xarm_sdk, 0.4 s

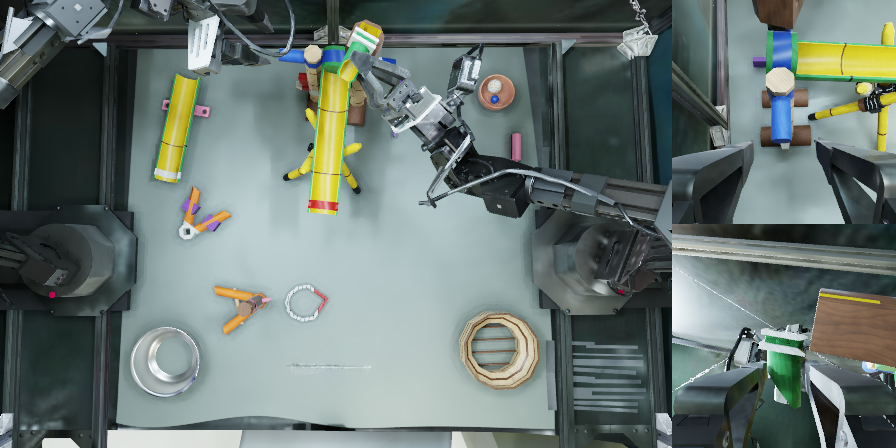R 264 -31 282, 67 70 23, 24 10 -97, 25. L 317 100 218, -6 -66 -75, -99 13 -4, 42. Camera 3 -2 854, 7 0 -100, 0 -100 0
right.set_servo_cartesian([263.9, -31.2, 281.6, -76.4, -5.8, -45.0])
right.set_gripper_position(355)
left.set_servo_cartesian([317.4, 100.4, 218.0, -177.1, -41.3, -99.2])
left.set_gripper_position(584)

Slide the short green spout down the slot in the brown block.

right.set_servo_cartesian([263.9, -30.2, 277.4, -76.8, -6.1, -44.8])
right.set_gripper_position(0)
left.set_servo_cartesian([317.2, 100.4, 218.0, -177.1, -41.3, -99.3])
left.set_gripper_position(582)
